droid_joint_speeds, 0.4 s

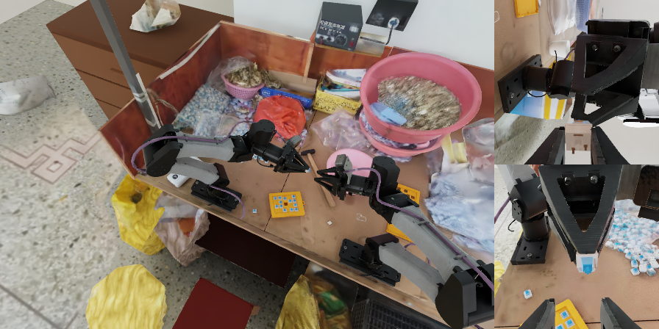R joints 38 47 24 -1 -50 -15, 119 -40 222, -2 97 -26, 100 0 -5, 25. L joints -44 52 20 18 44 -82, 125 16 225, 2 -99 -17, 3 -17 99, 13. Camera -353 0 928, 49 23 -84, 43 -90 0

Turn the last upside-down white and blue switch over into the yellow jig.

[0.00, -0.01, 0.00, 0.00, 0.00, 0.00, 0.72, 0.00, 0.00, 0.00, -0.01, 0.00, 0.00, 0.94]
